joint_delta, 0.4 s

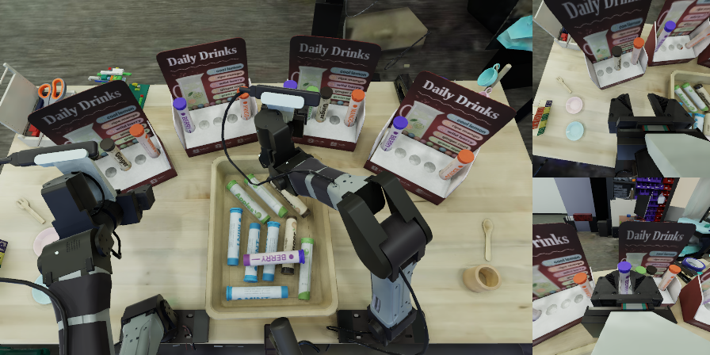R joints 36 115 70 31 47 6, 532 -47 183, 97 -21 -16, -20 -98 5, 26. L joints 21 49 46 -43 9 9, 268 319 184, 70 10 -71, 14 -99 0, 49. Camera -13 3 844, 43 1 -90, 0 -100 -2

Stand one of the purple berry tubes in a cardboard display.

R482539514583480471483 L500500500500500500501
